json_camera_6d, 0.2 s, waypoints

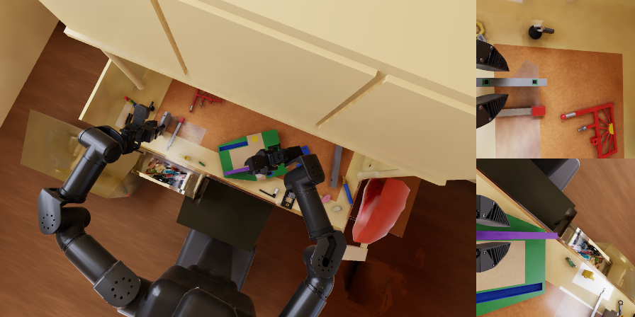R 45 39 993, -56 23 80, -24 -96 11, 21. L -361 -150 1069, 20 -35 91, 91 42 -4, 30. Camera 1126, 0 -12 -99
{"right": {"position": [0.045, 0.039, 0.993], "rotation": [-0.794, 0.127, -0.594, -0.239, -0.964, 0.114], "gripper": 0.021}, "left": {"position": [-0.361, -0.150, 1.069], "rotation": [0.370, -0.837, -0.403, 0.907, 0.420, -0.038], "gripper": 0.030}}

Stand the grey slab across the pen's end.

{"right": {"position": [0.045, 0.039, 0.993], "rotation": [-0.795, 0.127, -0.594, -0.239, -0.964, 0.114], "gripper": 0.022}, "left": {"position": [-0.362, -0.149, 1.072], "rotation": [0.364, -0.843, -0.397, 0.910, 0.412, -0.039], "gripper": 0.030}}
